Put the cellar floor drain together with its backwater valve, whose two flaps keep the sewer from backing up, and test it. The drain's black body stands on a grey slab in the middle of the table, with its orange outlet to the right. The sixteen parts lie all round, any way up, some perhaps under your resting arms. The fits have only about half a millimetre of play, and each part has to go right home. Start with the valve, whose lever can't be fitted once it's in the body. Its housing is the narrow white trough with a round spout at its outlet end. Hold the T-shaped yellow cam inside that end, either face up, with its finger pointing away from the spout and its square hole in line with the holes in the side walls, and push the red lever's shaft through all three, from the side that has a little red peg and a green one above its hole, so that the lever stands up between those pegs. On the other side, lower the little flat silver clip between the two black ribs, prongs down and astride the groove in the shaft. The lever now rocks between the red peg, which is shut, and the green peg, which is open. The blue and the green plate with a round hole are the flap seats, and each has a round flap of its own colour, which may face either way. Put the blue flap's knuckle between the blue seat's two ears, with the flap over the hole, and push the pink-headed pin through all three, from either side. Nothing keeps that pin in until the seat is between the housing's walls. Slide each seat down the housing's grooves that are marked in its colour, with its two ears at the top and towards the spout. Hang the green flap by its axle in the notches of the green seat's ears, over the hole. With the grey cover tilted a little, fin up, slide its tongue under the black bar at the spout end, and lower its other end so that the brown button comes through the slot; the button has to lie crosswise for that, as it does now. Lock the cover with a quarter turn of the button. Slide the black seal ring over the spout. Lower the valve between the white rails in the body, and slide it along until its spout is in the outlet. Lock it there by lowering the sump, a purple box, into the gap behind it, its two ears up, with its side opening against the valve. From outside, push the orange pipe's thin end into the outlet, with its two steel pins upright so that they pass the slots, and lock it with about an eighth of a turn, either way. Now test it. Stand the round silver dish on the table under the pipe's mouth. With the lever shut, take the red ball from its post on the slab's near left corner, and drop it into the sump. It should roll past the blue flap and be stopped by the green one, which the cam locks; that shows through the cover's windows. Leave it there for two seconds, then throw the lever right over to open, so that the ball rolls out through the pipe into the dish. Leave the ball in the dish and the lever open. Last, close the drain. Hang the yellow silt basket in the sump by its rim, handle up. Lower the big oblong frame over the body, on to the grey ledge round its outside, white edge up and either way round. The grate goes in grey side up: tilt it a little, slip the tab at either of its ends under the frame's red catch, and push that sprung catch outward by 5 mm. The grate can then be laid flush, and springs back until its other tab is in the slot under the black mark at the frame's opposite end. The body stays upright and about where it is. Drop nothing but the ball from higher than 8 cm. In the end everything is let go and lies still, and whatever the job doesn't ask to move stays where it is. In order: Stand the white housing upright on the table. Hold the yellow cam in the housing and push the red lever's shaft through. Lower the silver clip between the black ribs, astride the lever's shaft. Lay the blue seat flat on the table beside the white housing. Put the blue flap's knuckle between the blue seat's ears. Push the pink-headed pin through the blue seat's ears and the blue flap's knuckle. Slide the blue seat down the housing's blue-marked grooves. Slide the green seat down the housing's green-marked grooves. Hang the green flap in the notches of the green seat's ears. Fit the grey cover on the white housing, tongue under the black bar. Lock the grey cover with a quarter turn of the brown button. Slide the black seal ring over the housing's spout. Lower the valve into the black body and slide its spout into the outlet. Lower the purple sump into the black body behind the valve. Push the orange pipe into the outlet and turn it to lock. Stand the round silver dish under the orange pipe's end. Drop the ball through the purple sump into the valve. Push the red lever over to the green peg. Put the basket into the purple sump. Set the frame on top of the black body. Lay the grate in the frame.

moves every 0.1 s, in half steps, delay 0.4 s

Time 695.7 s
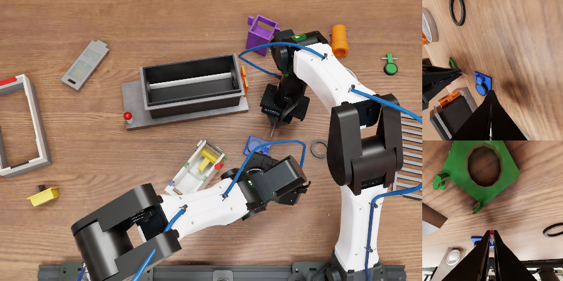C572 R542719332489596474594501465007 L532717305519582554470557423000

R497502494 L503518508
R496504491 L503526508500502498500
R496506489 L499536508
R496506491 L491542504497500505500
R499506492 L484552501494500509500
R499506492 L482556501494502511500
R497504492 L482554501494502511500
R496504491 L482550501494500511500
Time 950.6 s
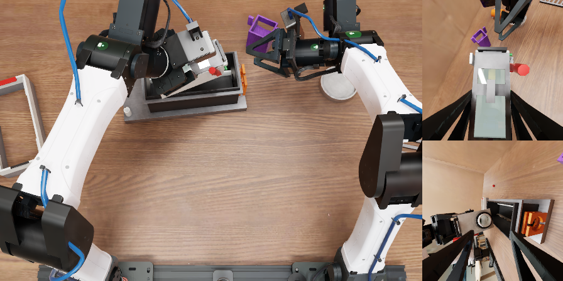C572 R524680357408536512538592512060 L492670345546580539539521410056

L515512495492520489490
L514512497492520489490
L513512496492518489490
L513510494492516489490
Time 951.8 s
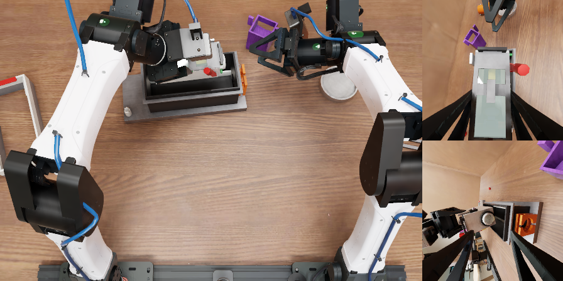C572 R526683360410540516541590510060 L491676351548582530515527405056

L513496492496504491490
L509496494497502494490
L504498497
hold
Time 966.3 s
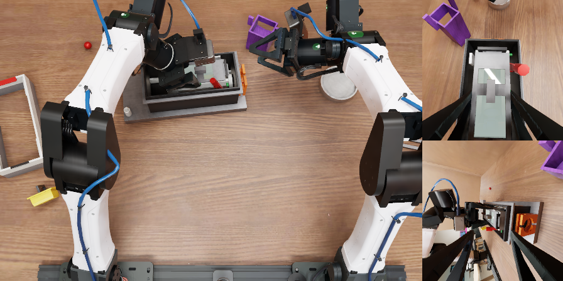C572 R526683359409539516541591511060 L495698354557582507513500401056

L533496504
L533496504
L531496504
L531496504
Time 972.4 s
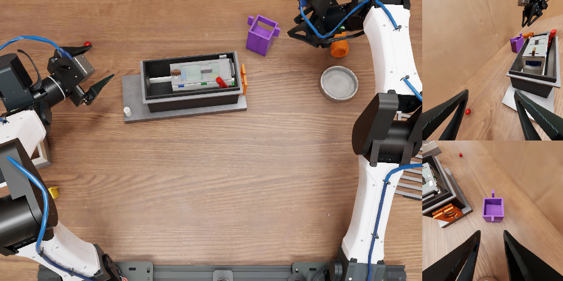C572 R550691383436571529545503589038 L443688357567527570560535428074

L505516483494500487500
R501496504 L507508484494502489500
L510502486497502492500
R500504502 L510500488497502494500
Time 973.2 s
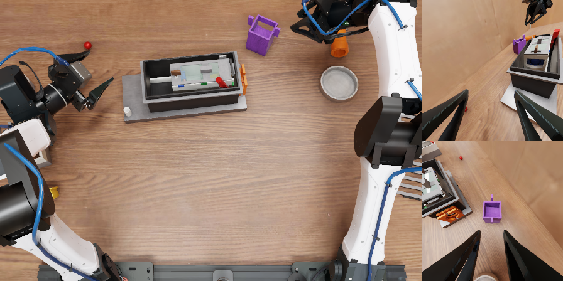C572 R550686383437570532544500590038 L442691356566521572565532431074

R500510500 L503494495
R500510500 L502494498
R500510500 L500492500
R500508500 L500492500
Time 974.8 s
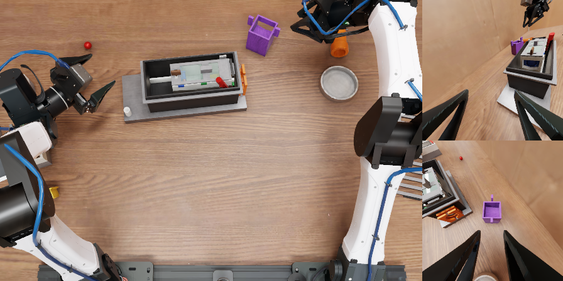C572 R551686383437570532544500590038 L443692354567521571565529430074

hold
hold
R489516504
R477532508
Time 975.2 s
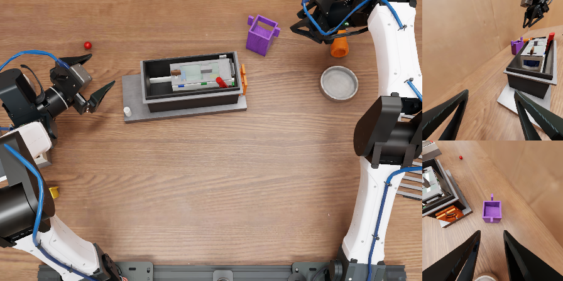C572 R551687383437571532545500590038 L442692354567521571565529430074

R468548504
R464550501494502499500
R463534497494500499500
R460528495
R464526501
R469528498
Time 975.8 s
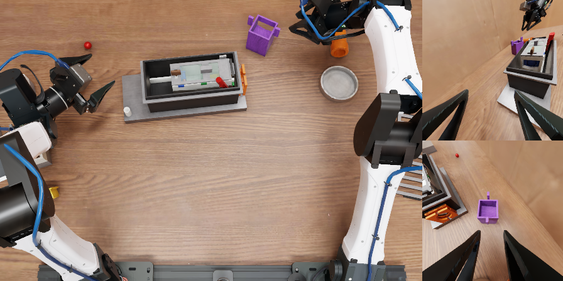C572 R550692386437570534545497589038 L442692354567521571565529430074

R469528498
R471526497
R471526497
R471524497
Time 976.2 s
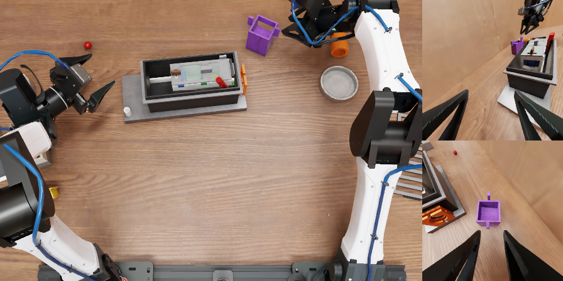C572 R547695387437570534545497589038 L442692354567521571565529430074

R471524497
R471524497
R473522495
R477516494
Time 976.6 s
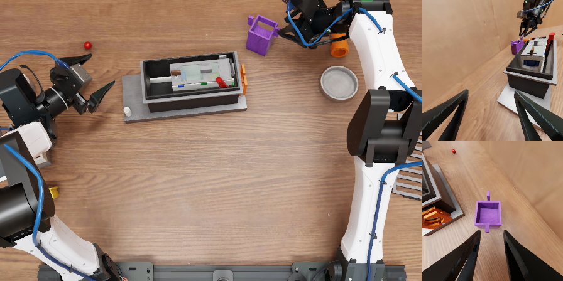C572 R545698388437570534545497589038 L442692354567521571565529430074

R478512492
R480510493
R480510493
R480510493
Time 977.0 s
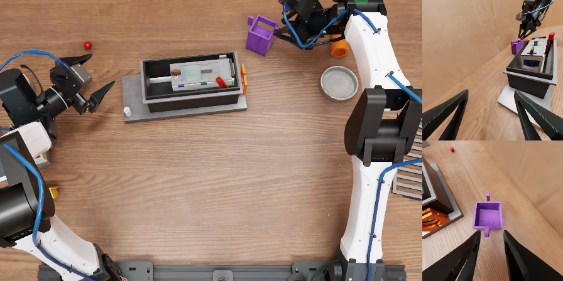C572 R544700388437570534546498589038 L442692354567521571565529430074

R482510493
R489506496
R498504498
hold
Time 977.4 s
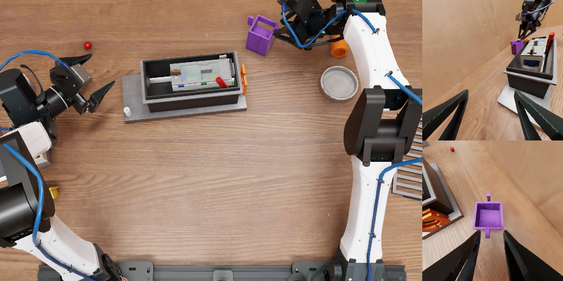C572 R543700388437570534546498589038 L442692354567521571565529430074

hold
R502500500500500500462
R502498500500500500462
R502498500500500500487
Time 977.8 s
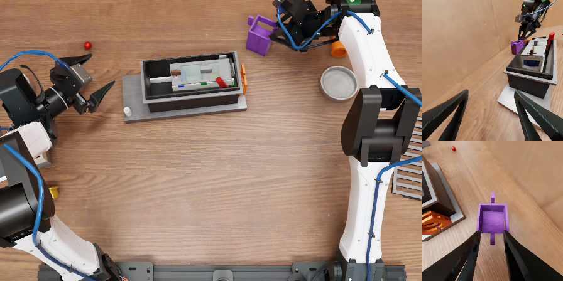C572 R541702387437571532545499589038 L442692354567521571565529430074

R502500500500500502495
R502500500500500502495
R502500500500500500495
hold
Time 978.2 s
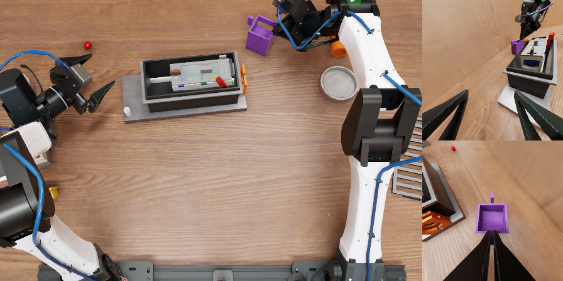C572 R541702387437571532545499589006 L442692354567521571565529430074

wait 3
R500464512508500501495
R500430524514500501495
R481392520513502502495
R462358517513506502495
R438346503509514502495
R413352492507520503495
R399372472503528504495
R397362462505536505495
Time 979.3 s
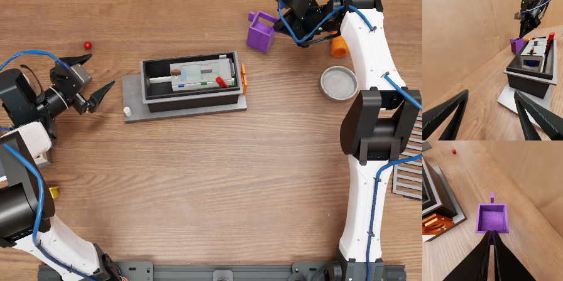C572 R541696388438571532546500589006 L442692354567521571565529430074

R438366471509532504495
R452372470511532506495
R454394472509534504495
R451410466505538503495
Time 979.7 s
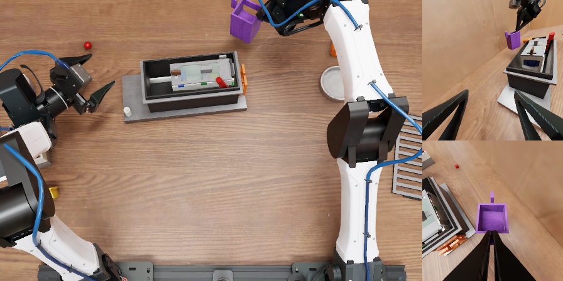C572 R527685386441573535553502585006 L442692354567521571565529430074

R458416473507528503495
R451412468511528504495
R453408466513534504495
R448406461511540504495
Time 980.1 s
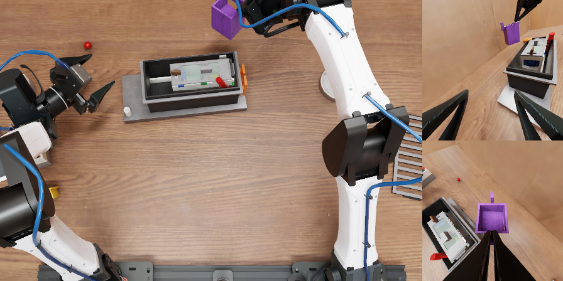C572 R516674381447573542564502577006 L442692354567521571565529430074

R460406469513530506495
R459410467514532508495
R459414465513536506495
R455414464515542505495
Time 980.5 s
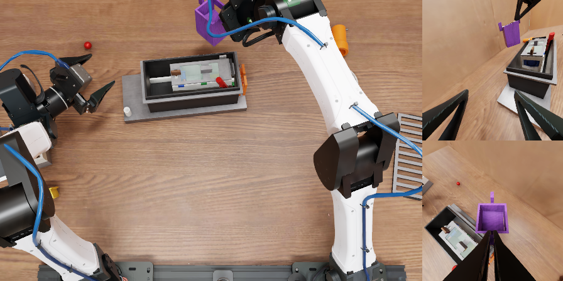C572 R506673376454576546573502569006 L442692354567521571565529430074

R464414468516532507495
R463412466516534507495
R465412464516538507495
R459406465520546509495
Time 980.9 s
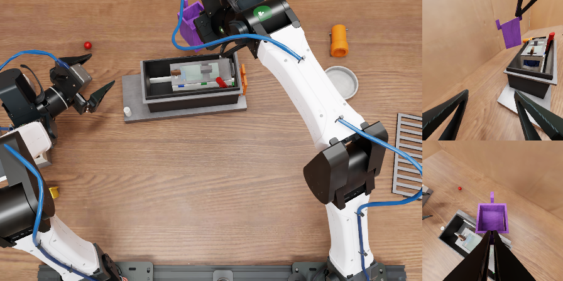C572 R497671370461577551581502559006 L442692354567521571565529430074

R463408476521536512495
R461430475518536511495
R464456472514540508495
R465466474511544506495
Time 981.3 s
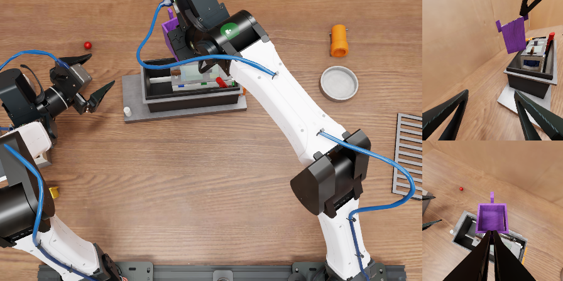C572 R489671363469579553587501550006 L442692354567521571565529430074

R465464476513536506495
R476466480516530509495
R494466487516528509495
R504468489516526507495
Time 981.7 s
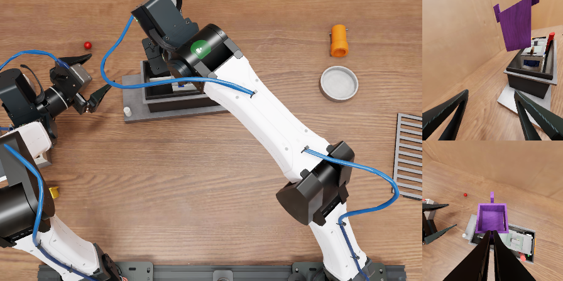C572 R480665356476576560593500538006 L442692354567521571565529430074

R505466485514522508495
R503462485514518508495
R504448487516516509495
R504442487516514509495
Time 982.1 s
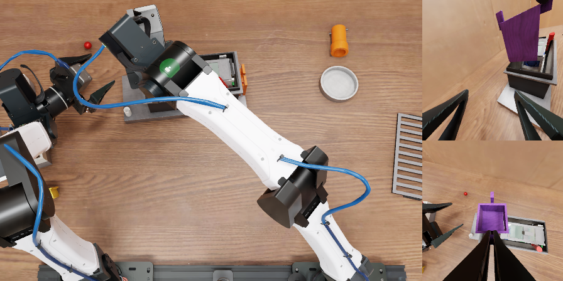C572 R473669350484577562597499525006 L442692354567521571565529430074

R501440486516514509495
R499438486516512511495
R499440486514510512495
R502440487512508510495
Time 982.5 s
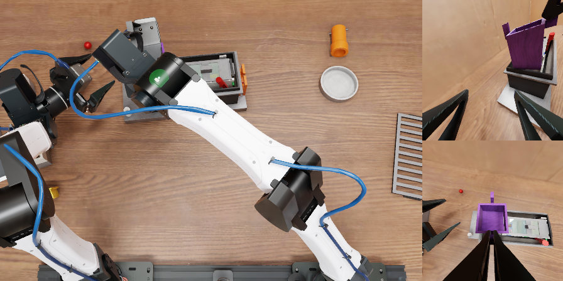C572 R473674347490577563598497519006 L442692354567521571565529430074

R501432492514506512495
R501430492514504512495
R501430494514502510495
R501430494514502510495
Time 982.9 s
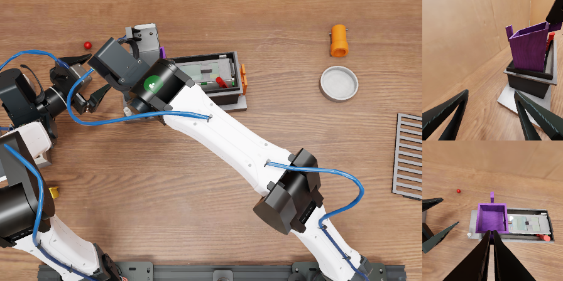C572 R472676346493577564599496515006 L442692354567521571565529430074

R501428494514502512495
R501432496514502510495
R502444498512502508495
R505472503507504503495
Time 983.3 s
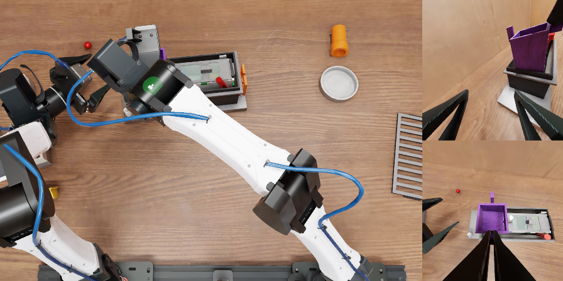C572 R472676345494577564599496514006 L442692354567521571565529430074

R503496508
R501502508
R499506506
R501510506
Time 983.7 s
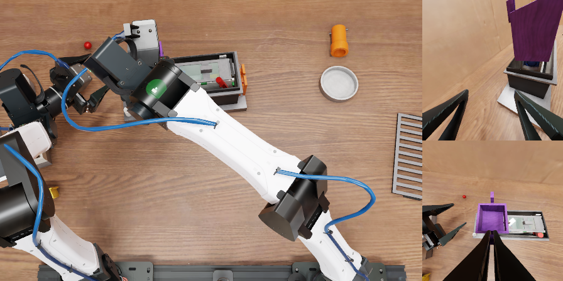C572 R472667344490573568599500514006 L442692354567521571565529430074

R501518504
R501522504
R499522504
R498520502
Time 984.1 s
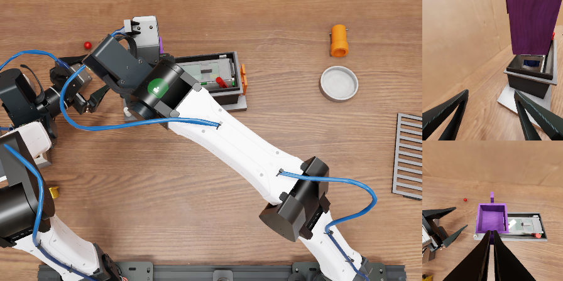C572 R472665344490571569599501513006 L442692354567521571565529430074

R498514502
hold
hold
hold
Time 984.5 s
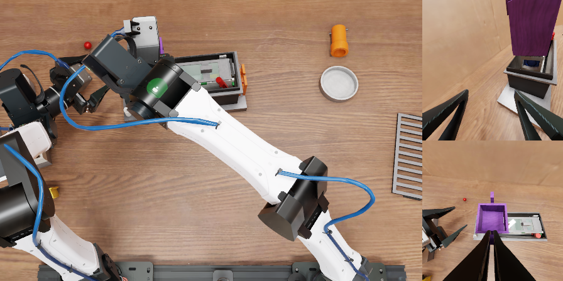C572 R472666344491572569599500513006 L442692354567521571565529430074

R502508502
R505514503
R507522503500500500495
R512518500
R516500499
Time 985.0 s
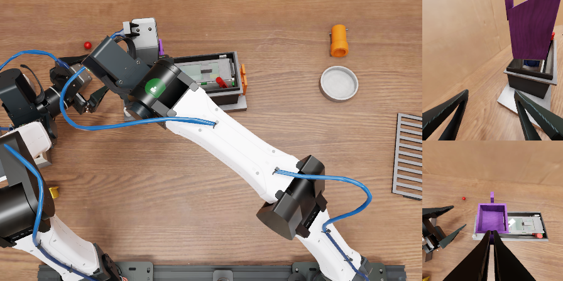C572 R472667345491572569599500513006 L442692354567521571565529430074

R518486501505500503495
R521484502505500503495
R523486502
R520486500
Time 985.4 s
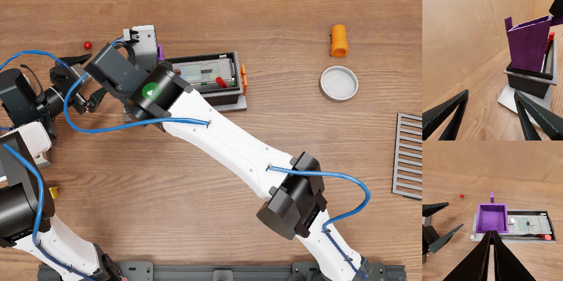C572 R471673345492573568599499513006 L442692354567521571565529430074

R521484502
R521484502
R521484502
R521484502
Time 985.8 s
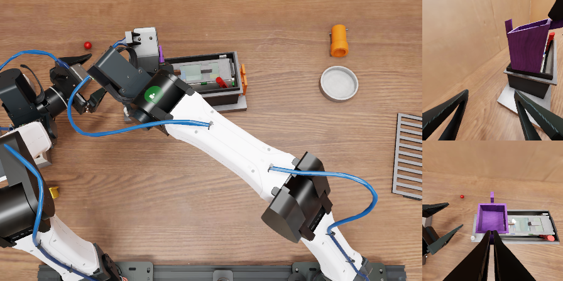C572 R471674345491572569599500513006 L442692354567521571565529430074

R516484501
R508486501
R499486496
R499486496
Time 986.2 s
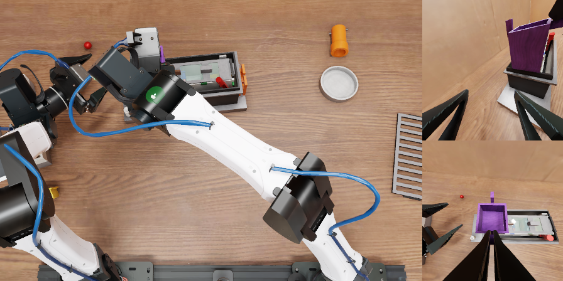C572 R472674345491572569599500513006 L442692354567521571565529430074

R500490498
R498496498
hold
R498504498
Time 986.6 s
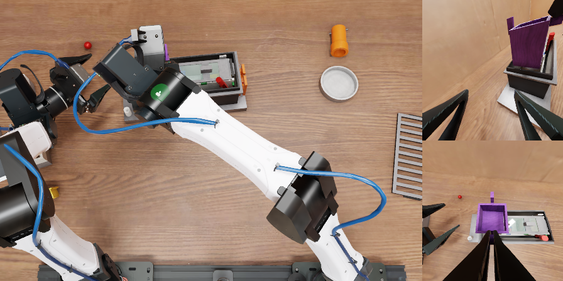C572 R474674346492572569599500512006 L442692354567521571565529430074

R498504498
R498504498
R498504498
R498504498
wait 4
R500506498498500502495
R497508496497500507495
R497504496499500506495
R499494494
R499486496499500506495
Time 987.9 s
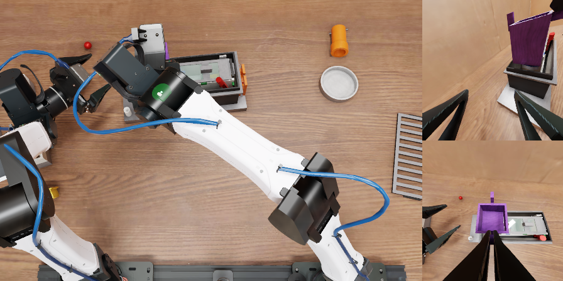C572 R474672346491571570599500512006 L442692354567521571565529430074

R499482496499500506495
R497484496
R497486496
R498488498
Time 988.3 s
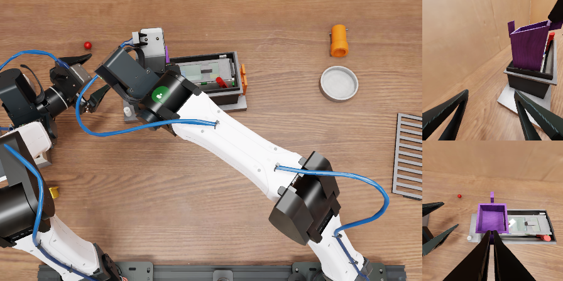C572 R474675346491572569599500513006 L442692354567521571565529430074

R498492498
R496496499
R496494501
R498494502
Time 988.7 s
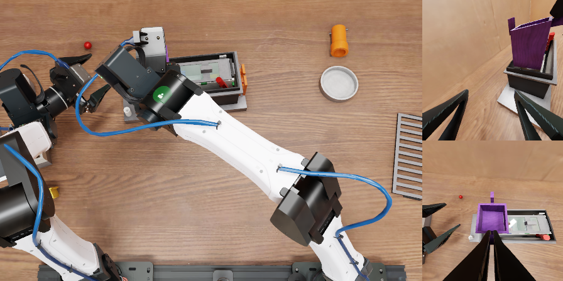C572 R474674345490572569599502512006 L442692354567521571565529430074

R498494502
R498494502
R498494502
R498496502
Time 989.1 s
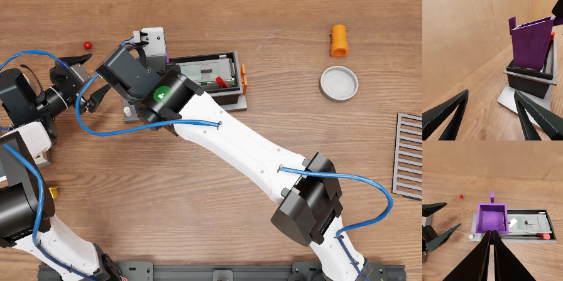C572 R474674345490572569599502513006 L442692354567521571565529430074

hold
hold
R500504500
R500504500
R500504500
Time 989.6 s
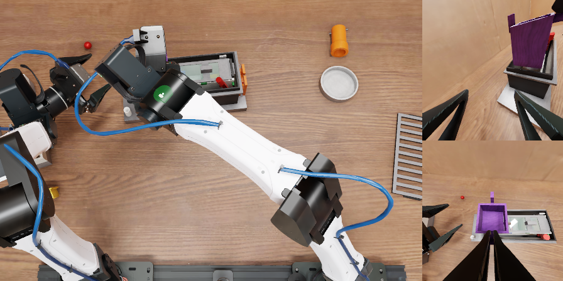C572 R473673345489571569599503513006 L442692354567521571565529430074

R500504500
R500504500
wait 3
R499508496502500498495
R499512492501498496495
R501512496
R503512495
R503512495
R503512495
R503512495
R503512495
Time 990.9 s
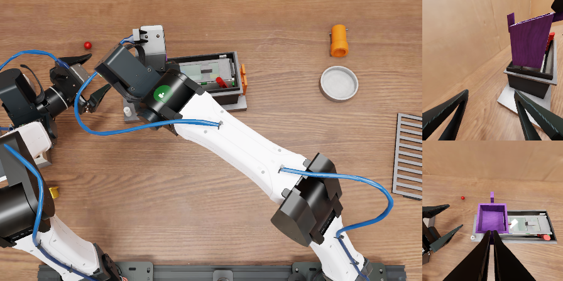C572 R473673345489571569599504513006 L442692354567521571565529430074

R501510496
R501504496
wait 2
R500494500
R500494500
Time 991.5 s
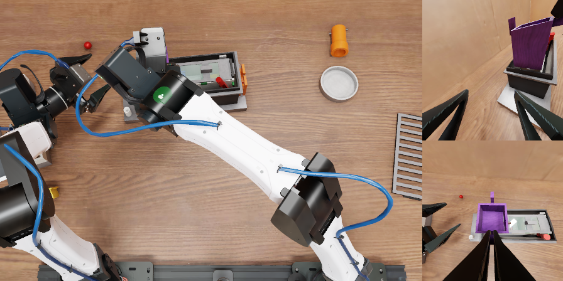C572 R474674345490572569599502513006 L442692354567521571565529430074

R500496500
hold
hold
hold
